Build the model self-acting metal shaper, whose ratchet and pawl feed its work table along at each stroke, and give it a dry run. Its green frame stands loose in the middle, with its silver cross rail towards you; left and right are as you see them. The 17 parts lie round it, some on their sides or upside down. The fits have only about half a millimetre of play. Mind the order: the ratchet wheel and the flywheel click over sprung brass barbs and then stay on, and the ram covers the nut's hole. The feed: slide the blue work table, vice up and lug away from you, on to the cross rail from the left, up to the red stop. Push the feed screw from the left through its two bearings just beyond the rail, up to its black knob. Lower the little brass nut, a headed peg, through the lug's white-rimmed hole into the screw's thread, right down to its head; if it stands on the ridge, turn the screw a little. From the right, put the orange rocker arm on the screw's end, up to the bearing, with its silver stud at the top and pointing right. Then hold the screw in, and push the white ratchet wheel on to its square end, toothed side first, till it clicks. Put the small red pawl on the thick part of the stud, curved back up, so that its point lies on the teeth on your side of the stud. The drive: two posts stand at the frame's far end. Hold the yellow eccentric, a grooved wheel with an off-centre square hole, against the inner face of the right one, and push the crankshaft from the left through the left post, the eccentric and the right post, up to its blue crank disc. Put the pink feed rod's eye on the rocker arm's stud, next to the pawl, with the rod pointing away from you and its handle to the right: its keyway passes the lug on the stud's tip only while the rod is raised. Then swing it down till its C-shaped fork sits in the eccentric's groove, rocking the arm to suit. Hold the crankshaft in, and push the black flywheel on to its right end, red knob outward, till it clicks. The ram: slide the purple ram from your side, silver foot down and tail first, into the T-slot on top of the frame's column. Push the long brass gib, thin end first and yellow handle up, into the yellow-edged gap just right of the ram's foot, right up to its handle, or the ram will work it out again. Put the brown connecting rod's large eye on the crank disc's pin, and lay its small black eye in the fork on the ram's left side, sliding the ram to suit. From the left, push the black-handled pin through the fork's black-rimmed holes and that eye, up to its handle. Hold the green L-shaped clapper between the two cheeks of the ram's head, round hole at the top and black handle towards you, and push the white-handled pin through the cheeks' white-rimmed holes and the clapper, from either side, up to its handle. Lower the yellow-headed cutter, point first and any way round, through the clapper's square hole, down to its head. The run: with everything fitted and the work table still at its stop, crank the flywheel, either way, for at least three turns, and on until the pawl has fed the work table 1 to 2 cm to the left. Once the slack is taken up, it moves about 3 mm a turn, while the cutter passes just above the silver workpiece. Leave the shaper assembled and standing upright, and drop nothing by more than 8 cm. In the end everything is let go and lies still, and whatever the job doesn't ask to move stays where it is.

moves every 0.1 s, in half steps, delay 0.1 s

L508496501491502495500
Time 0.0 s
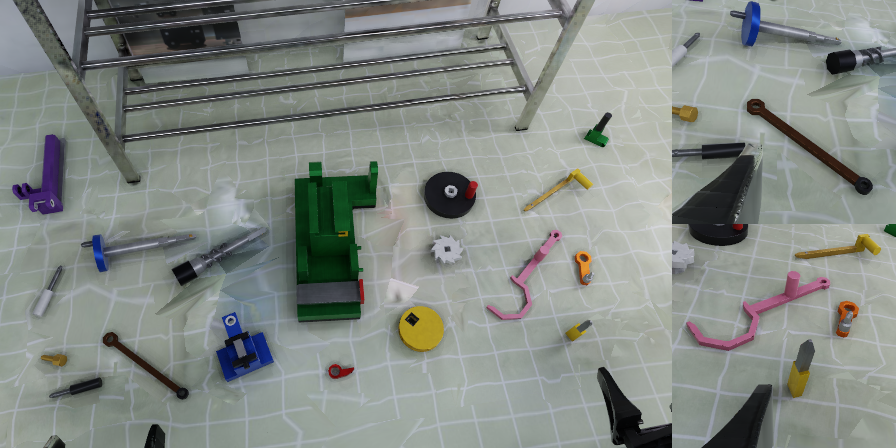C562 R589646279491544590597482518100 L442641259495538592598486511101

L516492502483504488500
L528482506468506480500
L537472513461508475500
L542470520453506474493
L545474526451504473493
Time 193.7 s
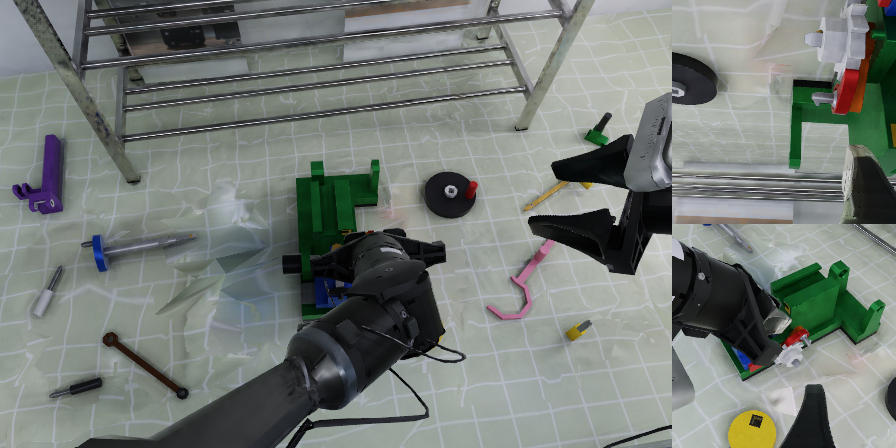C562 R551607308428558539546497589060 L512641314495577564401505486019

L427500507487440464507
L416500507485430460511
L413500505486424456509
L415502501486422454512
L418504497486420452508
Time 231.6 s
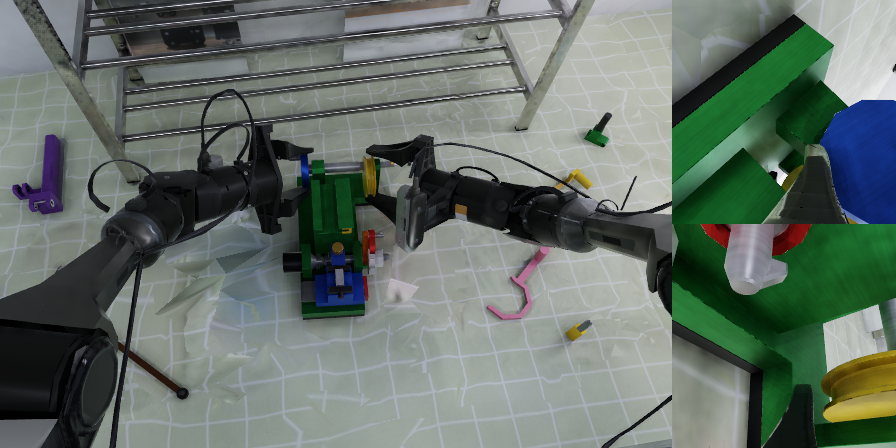C562 R512654348419531550497413548069 L492652348562553558494429570052

R503504496 L506502497
R502504498 L508500497
R502504498 L508500497
L508500497
L508500497
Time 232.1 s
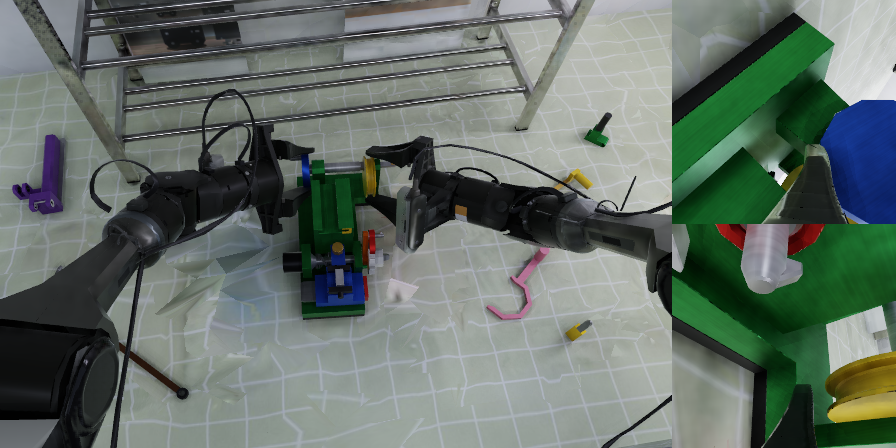C562 R512654348419531550496412548069 L492652348562553558494429570052

L508502497
L508500497
L506500497
L506500497
L506500497
L504502497
L504500497
L504500497
L504500497
L504502499
L504502499
L506500499
L506500499
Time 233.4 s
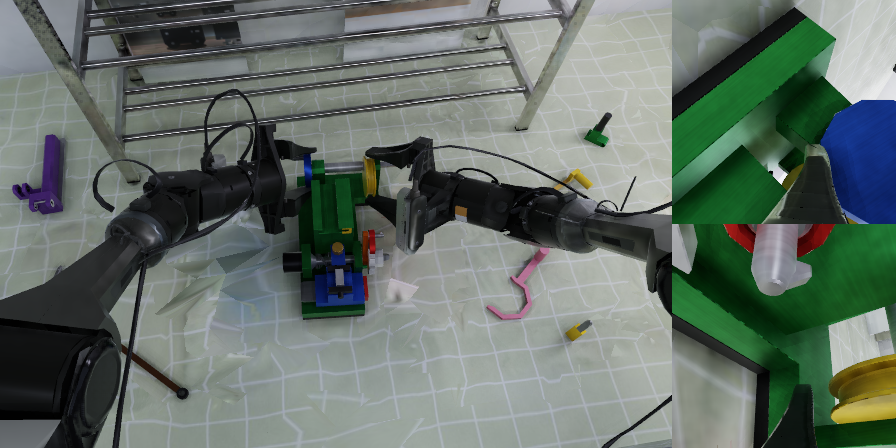C562 R512655347419531550496412548069 L493652348562553558494429570052

L506500499
L506500499
L506500499
L506500499
L506500499
L506500499
L506500499
L506500499
L506500499
L506500499
L500500502500500500514
L495498505500500500508
L491500505500498500500
L492504503
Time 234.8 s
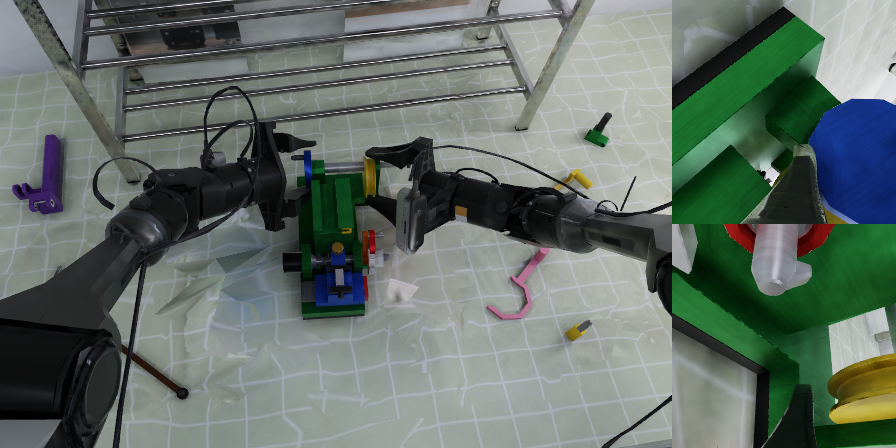C562 R512655347419531550496412548069 L493651349561552559493429570061

L494504503
L494504501
L494504501
L494504503
L494504501
L494502501
L494502501
L494502501
L494502501
L494502501
L494502501
L494502501
L496502501
L496502501
L496502501
L496502501
L496502501
L496502501
L496502501
L496502501
L496502501
L496502501
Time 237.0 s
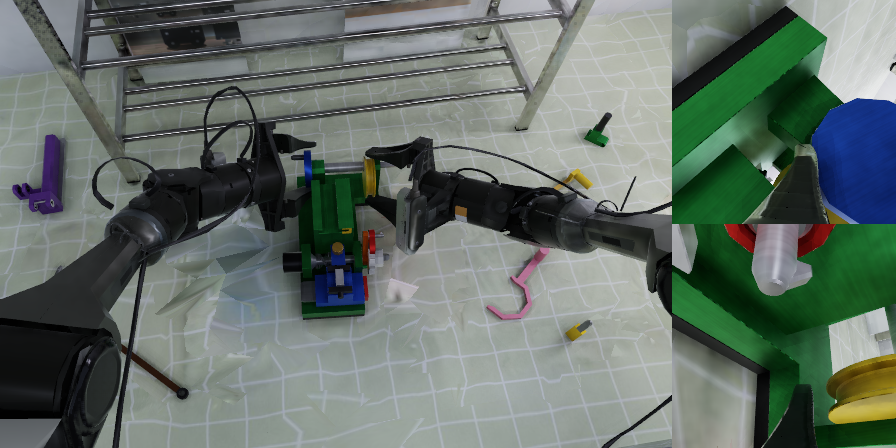C562 R512655347419531550496412548069 L493652349562552559493429570061

L496500501
L496500501
hold
hold
R507496495 L490496497
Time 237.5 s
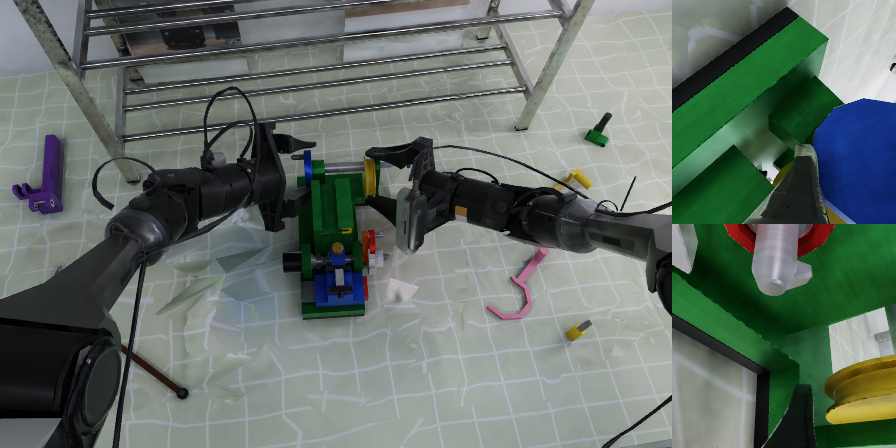C562 R512655347419531550496412548069 L493652348562552559493429570061

R515494492 L485490492
R530488484 L476482481
R541476479 L467470472
R549468482504504499500 L462464467503502504500
R550466486504506499500 L462464465507502507500
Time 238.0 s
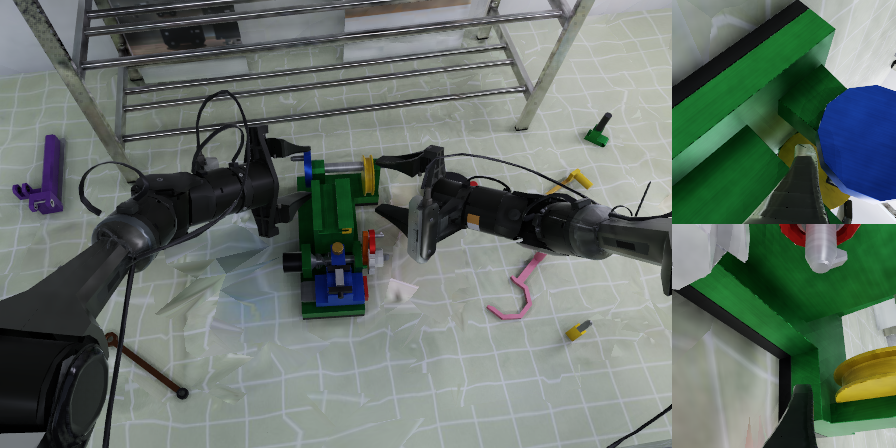C562 R517655344419533549496414550069 L490650345563552558492430571061

R562470518505518495495 L478472465514512518500
R573474546507530491495 L494478467521520527500
R602478570504548486495 L504478466530528536500
R627480581500560482495 L507480461533534541500
R650484574494568481495 L510478453540542550500
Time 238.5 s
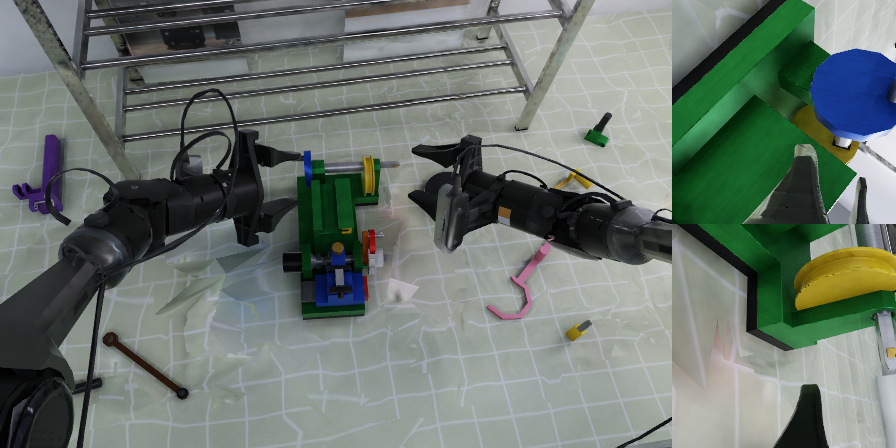C562 R531652349430536562499413549063 L487644338562554557508423564061

R663488564490570481495 L513476447545546554500
R668494540482570482495 L513476443551550559500
R673498523476570485495 L511476445553552559500
R670504492467570490495 L507480444552552561500
R665510469460568495495 L505480444554554562500
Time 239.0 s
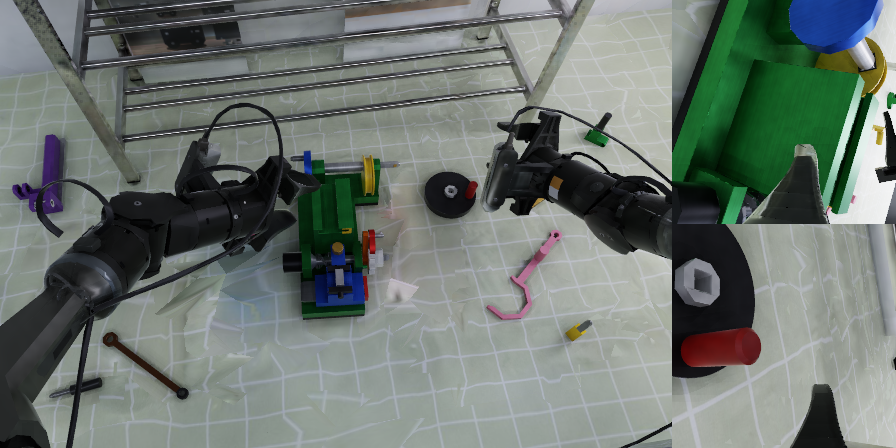C562 R563651359471551581513418556054 L491639327562558552551419529061

R648518433449566503495 L501482444555554560500
R633522408442562513495 L501482446555554560500
R592520381436554526495 L499484445555554558500
R554516364434544540495 L497484445555554558500
R496498360438530556495 L495484447555554558500
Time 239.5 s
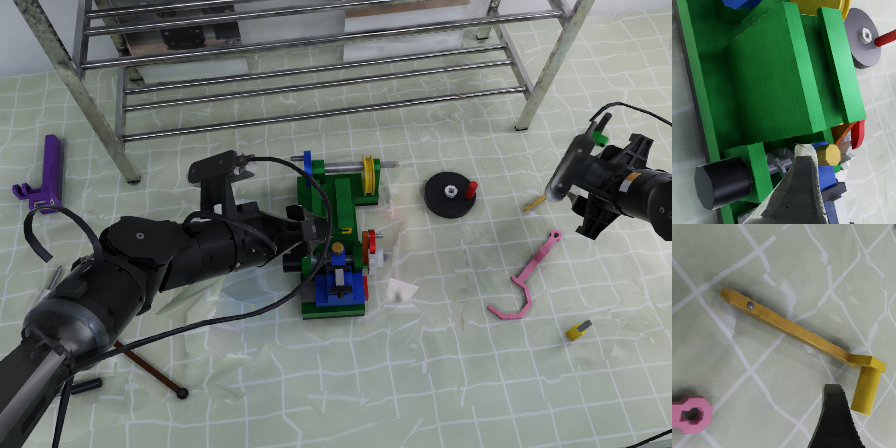C562 R590655343501578562545444570045 L493635315561563548578442477061

R458484361443518567495 L493486447555554558500
R420476387456506571495 L492488451553552555500
R401476408468498573495 L492490455550550551500
R420502449483496550495 L493490465541540542500
R448526481494496528500 L493492475534532533500
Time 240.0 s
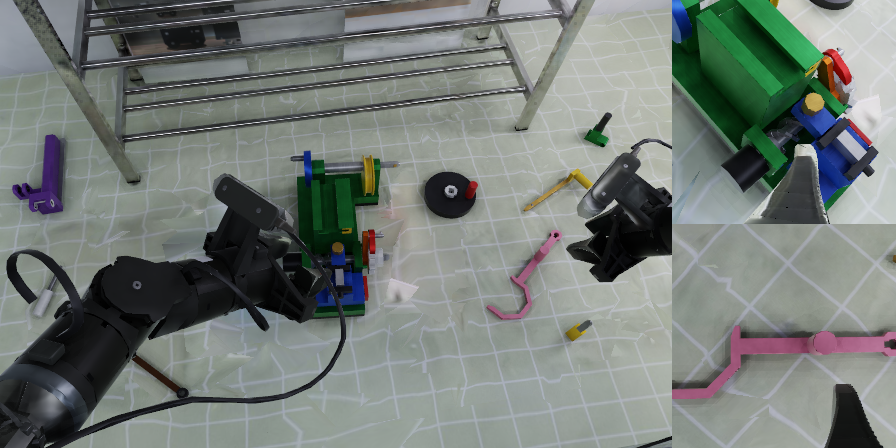C562 R581654320470589535567494574036 L493633304557567547573484434061

R476522499501498510500 L494494487521518521500
R488514500 L492496497515508512500
R492502501 L492496503509502507500
R492500499 L493498505507500505500
R492500497 L493496505505500505500
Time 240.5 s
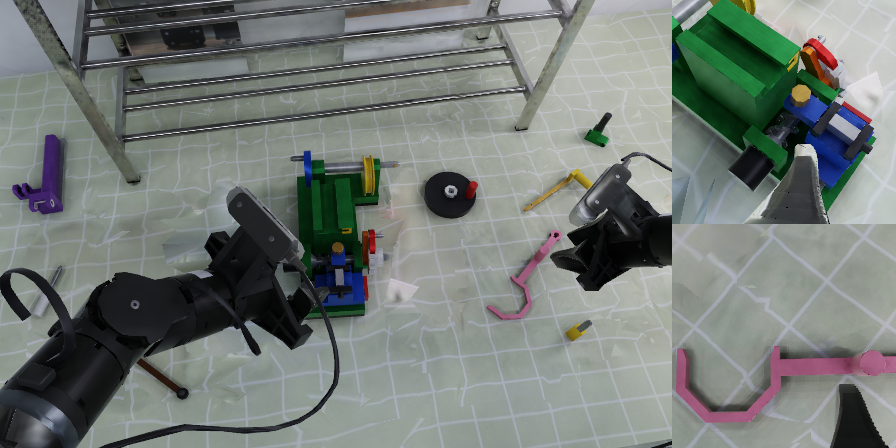C562 R577657319464587534567499574034 L493632301556568547566497425061

R492500497 L493496505505498505500
R494500497 L494496503
R494500497 L496498503
hold
hold
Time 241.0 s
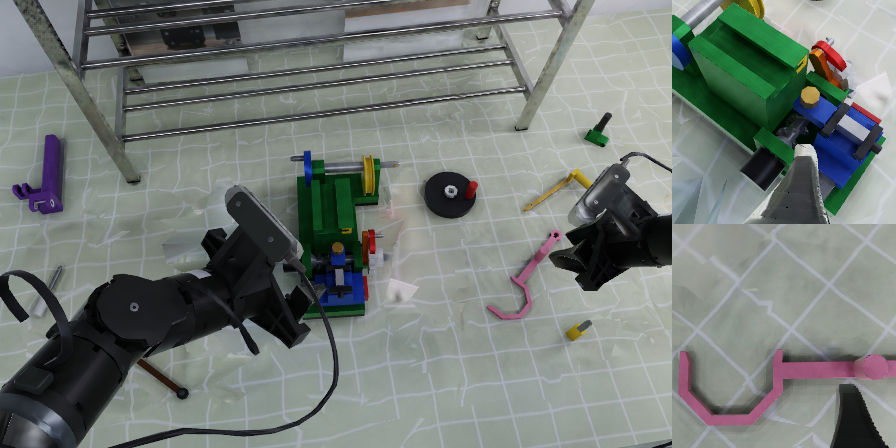C562 R577657319463586534567499574034 L492631302555568549566501425061

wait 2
R496516503498500500495
R493528507498498500495
R491532509
R493528509
R495522509
